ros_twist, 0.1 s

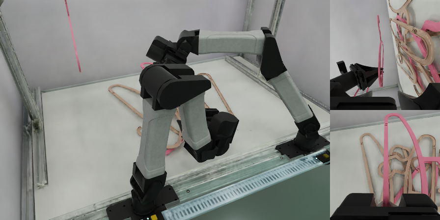R 331 101 132, 65 4 -76, -8 -99 -12, 12. L 201 90 117, 100 -8 -6, -4 19 -98, 57. Camera -414 422 629, 75 -33 -58, -41 -91 0

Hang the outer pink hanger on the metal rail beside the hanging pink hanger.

right_twist: {linear: {x: 0.002, y: 0.000, z: -0.011}, angular: {x: -0.03, y: 0.01, z: 0.01}}
right_gripper: {position: 0.000}
left_twist: {linear: {x: 0.000, y: 0.000, z: 0.000}, angular: {x: -0.01, y: 0.01, z: 0.02}}
left_gripper: {position: 0.057}
